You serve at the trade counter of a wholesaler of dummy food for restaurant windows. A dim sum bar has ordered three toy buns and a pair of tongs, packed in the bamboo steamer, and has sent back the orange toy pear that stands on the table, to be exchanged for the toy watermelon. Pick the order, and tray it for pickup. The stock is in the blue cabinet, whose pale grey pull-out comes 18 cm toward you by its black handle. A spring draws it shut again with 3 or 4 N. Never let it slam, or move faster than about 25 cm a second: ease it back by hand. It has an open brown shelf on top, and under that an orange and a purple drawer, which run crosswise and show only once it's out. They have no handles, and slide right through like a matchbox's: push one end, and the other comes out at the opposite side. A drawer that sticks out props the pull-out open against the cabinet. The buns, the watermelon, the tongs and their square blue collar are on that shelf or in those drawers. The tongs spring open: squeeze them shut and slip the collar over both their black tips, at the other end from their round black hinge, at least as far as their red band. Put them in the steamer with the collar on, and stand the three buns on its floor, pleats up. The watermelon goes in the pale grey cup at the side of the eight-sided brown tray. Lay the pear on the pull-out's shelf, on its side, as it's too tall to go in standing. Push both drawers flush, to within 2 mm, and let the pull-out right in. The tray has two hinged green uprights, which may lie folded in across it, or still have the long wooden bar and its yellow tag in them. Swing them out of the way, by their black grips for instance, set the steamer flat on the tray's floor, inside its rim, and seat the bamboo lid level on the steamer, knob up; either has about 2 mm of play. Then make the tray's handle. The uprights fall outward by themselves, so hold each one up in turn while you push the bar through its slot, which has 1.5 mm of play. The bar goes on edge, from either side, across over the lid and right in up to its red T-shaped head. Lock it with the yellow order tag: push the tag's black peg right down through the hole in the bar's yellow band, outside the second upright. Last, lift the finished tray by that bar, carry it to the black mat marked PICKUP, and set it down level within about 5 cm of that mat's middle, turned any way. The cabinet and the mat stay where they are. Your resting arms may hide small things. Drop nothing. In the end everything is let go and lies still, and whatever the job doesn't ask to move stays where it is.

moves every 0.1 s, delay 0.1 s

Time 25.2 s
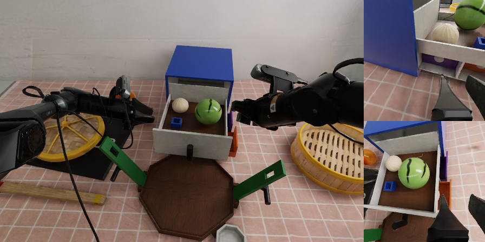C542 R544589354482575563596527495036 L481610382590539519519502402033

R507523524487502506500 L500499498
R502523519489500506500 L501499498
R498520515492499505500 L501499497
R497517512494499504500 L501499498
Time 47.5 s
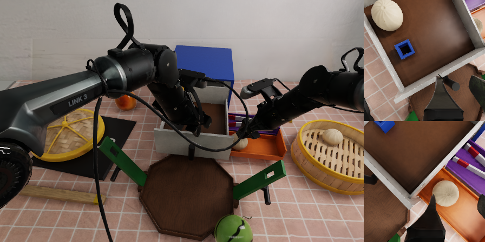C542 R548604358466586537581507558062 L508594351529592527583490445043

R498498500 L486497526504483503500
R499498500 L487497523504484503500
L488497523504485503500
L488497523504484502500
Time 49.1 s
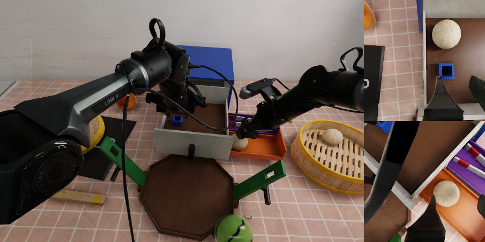C542 R548604358466586537581507558062 L500596367507591541599499485043

L498495504
L498495504
L498495503
L499496503
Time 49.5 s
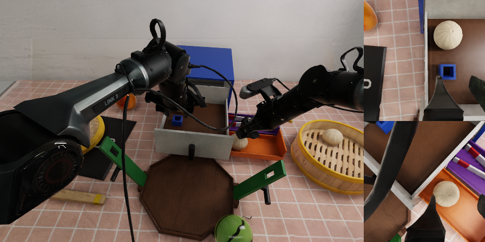C542 R548604358466586537581507558062 L500596368506591541599500485043

L501496502
L501496501
L501497501
L501497501
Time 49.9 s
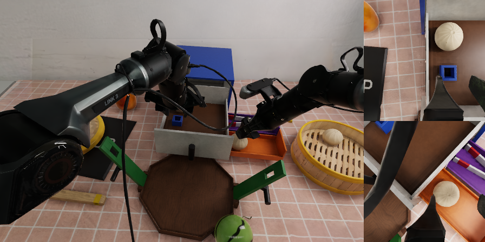C542 R548604358466586537581507558062 L499596368505590542599501485043

L501497500
L500498500
hold
hold
hold
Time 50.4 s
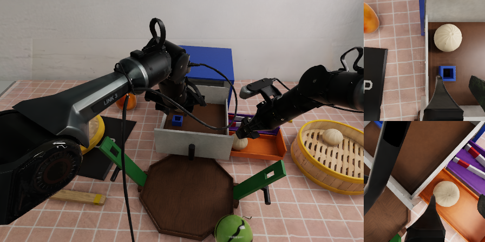C542 R548604358466586537581507558062 L500595368506590543599500485043

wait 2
R498508502 L500508502
R496516503 L501516504
R495523505500499501500 L501523506
R494530504 L500528507
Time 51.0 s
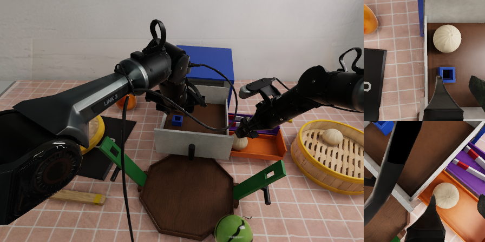C542 R547604359466586539581506558062 L500596369507590544599500485043

R495530501 L499528506
R496527500 L498526505
R497521499 L497520504
R497517499 L496516504
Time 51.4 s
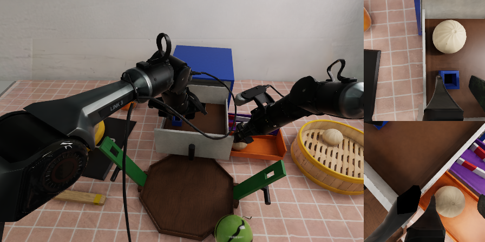C542 R546611360465585538581507559062 L501602370507590544599500484043

R498514497498500500495 L496512503498499500495
R499512497498500500495 L496510502498499501495
R500511496498500500491 L496509501498499501491
R500510496498500500491 L497509501498499501491
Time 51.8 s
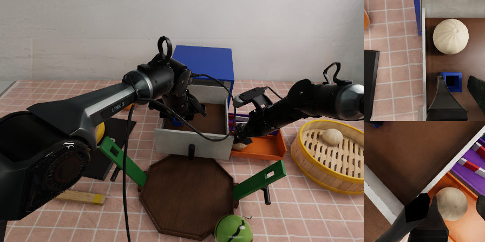C542 R545612361465585539581506559057 L501604370507590544599500484037

R500510496497500500491 L497508501498499501491
R500510496497501500491 L498507500498499500491
R500508497498501500491 L498503500499499500491
R500507497498501500491 L498503500499499500495
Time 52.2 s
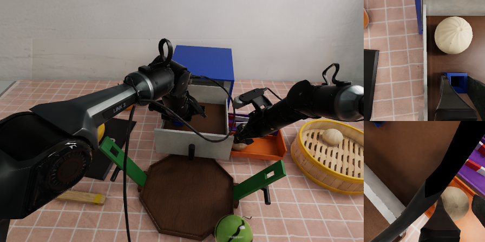C542 R545613360465586538581507559044 L501605371507590543599500485028

R501506498499500500491 L499503499499500500495
R501504499499500500491 L499503499499500500495
R501503499499500500491 L500502499499500500505
R501503499499500500491 L500502499
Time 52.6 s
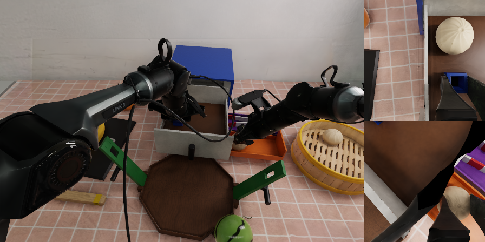C542 R545614360465586538581507559035 L501605371507590543599500485027

R501502500500500500495 L499502499
R501502499500500500495
R501488499499500499495 L499488499
R501474499499500499505 L499474499
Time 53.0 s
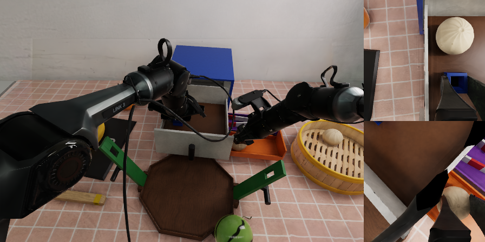C542 R545614360464585538581508558034 L501605371507590543599500485027

R501457498 L499457498
R501442499 L501443498
R500451500502499501505 L501456498
R500464503504500501500 L501475497
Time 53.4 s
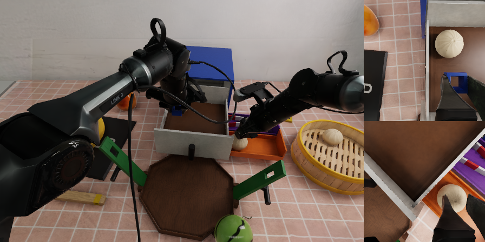C542 R545606359466587534581509559028 L500594371506590542599500487027

R500478503504500501505 L501491498
R501484502503500500500 L502495499
R500484503503500500505 L502494499
R500484503503500500500 L502493500
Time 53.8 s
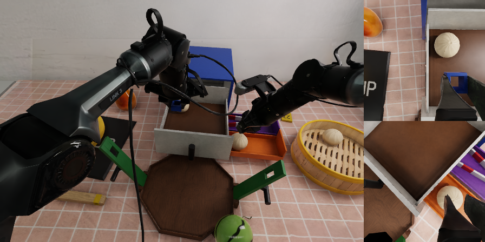C542 R545602359465587534580509559022 L500591371505591541599500486027

R500485503503500501505 L502493500
R500490502 L501493500
R500495501501500500505 L501494500
L501495500
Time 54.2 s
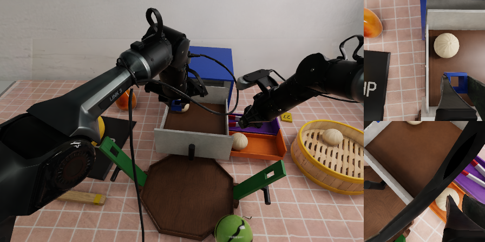C542 R545599360465586537580508559016 L500591371505591542599500486027

R500500500500501500505 L501496500
L500497499
R500501500500500500505 L500498499
hold
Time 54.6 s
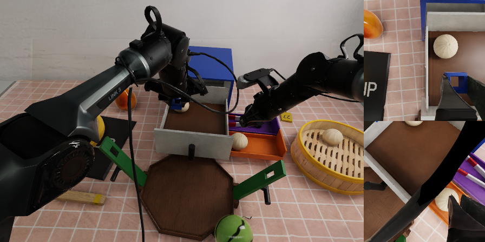C542 R545598360465586537581508559010 L500589371506590542599500486027

R500501500500500500505 L501502500
L501503500
R500501500500500500505 L500503500
L500503500
